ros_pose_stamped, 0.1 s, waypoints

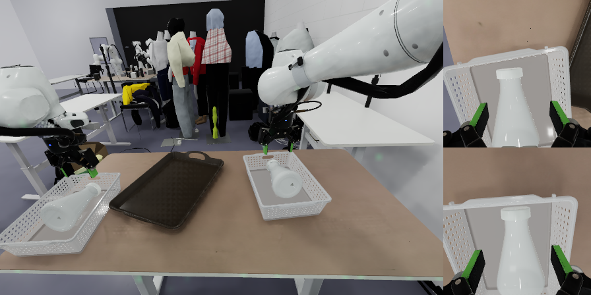R 628 -216 115, 2 1 -100, 12 -99 0, 89. L 498 463 119, 7 -1 -100, -9 -100 0, 88. Camera -15 -41 496, 88 5 -48, 3 -100 -5
right_pose: {position: {x: 0.6280, y: -0.2157, z: 0.1148}, orientation: {x: -0.998, y: -0.059, z: -0.013, w: 0.002}}
right_gripper: {position: 0.0888}
left_pose: {position: {x: 0.4976, y: 0.4631, z: 0.1195}, orientation: {x: 0.998, y: -0.045, z: 0.033, w: 0.002}}
left_gripper: {position: 0.0881}

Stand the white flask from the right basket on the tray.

right_pose: {position: {x: 0.6287, y: -0.2161, z: 0.1156}, orientation: {x: -0.998, y: -0.059, z: -0.012, w: 0.003}}
left_pose: {position: {x: 0.4993, y: 0.4711, z: 0.1195}, orientation: {x: 0.999, y: -0.031, z: 0.015, w: 0.002}}
